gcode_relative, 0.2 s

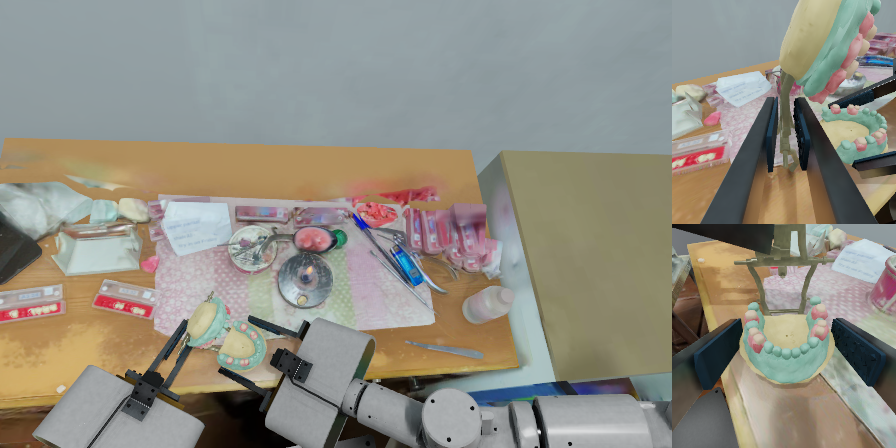R 476 19 23, 52 71 -47, 81 -59 1, 73. L 499 91 70, 79 -55 -26, -59 -81 -7, 12. Camera 382 29 733, 35 -23 -91, -18 -97 18

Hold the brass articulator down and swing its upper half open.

T1 G91 G1 X0.0 Y0.0 Z0.0 A0.0 B0.0 C0.0 S32.9
T2 G91 G1 X3.2 Y4.7 Z-2.1 A-10.5 B7.5 C2.4 S10.9
